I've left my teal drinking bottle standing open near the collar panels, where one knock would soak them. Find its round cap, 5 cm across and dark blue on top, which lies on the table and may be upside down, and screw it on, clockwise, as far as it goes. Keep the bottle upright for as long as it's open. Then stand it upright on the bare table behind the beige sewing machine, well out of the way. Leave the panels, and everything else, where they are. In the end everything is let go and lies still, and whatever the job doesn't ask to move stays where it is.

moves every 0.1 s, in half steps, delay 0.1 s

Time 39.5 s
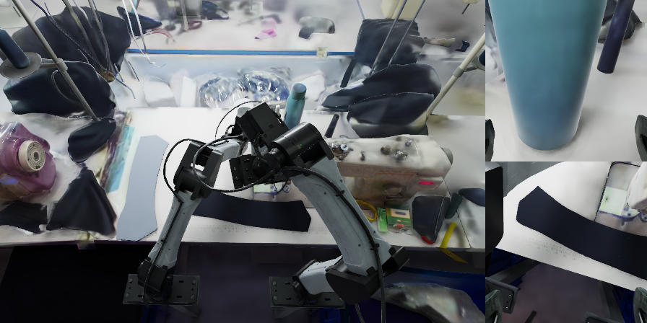C558 R504652338476593529595516526088 L534710426588522541544491411098

L439368489520504491500
L431370480514504493500
L443396479510504495500
L460416492510502497500
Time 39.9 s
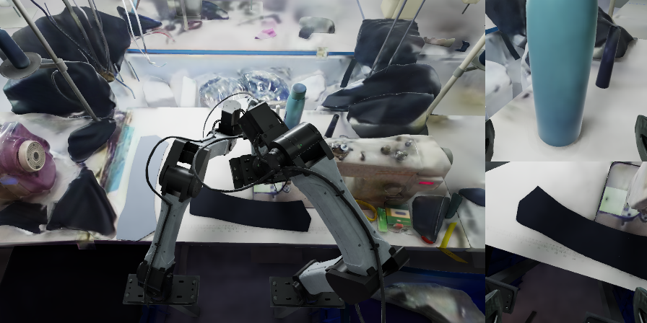C558 R504652338476593529595516526088 L525696424589516543544495410098

L484448497506504498500
L494476494
L496482494
L498482494
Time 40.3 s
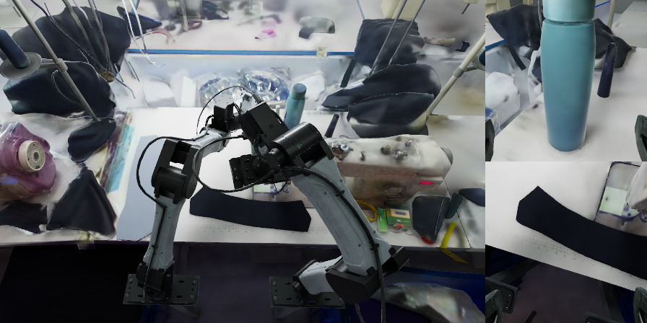C558 R504652338476593529595516526088 L523692425589515542543497410098

L498480496
L496478498
L496478500
L496478502
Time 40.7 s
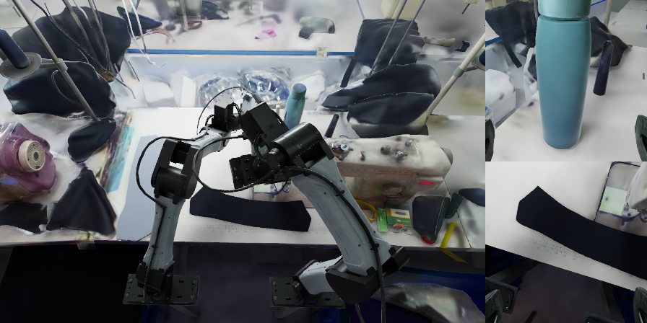C558 R504652338476593529595516526088 L523691424590515541542496409098

L496486504
L496494504
L496498504
L498500504
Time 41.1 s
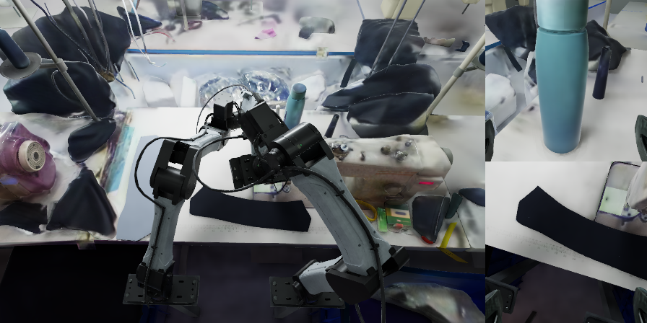C558 R504652338476593529595516526088 L523690424590515541542497409098

hold
hold
hold
hold
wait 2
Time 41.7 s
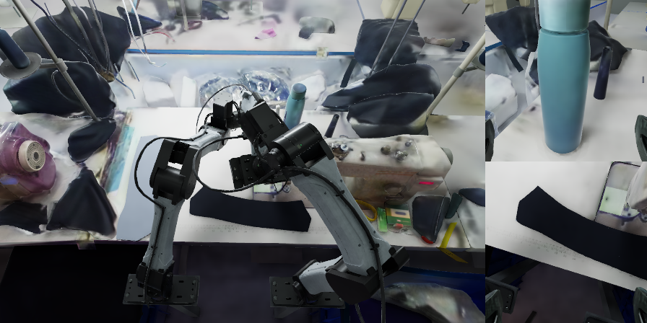C558 R504652338476593529595516526088 L523689424590514541542497409098

hold
hold
hold
hold
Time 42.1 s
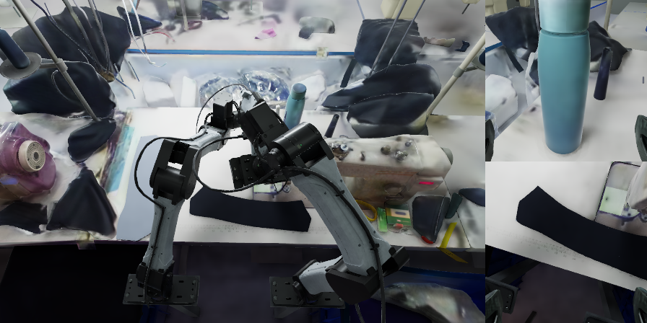C558 R504652338476593529595516526088 L523689424590514541542497409098

hold
hold
hold
hold
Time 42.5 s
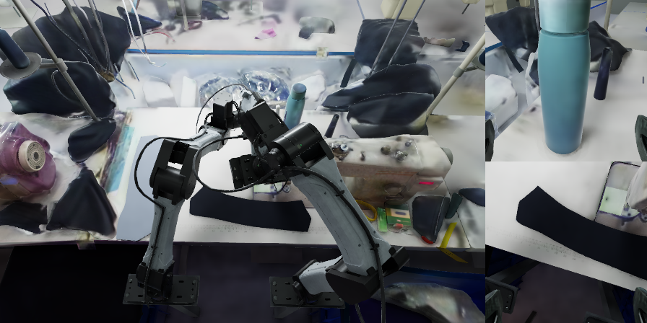C558 R504652338476593529595516526088 L523689424590514541542497409098

done
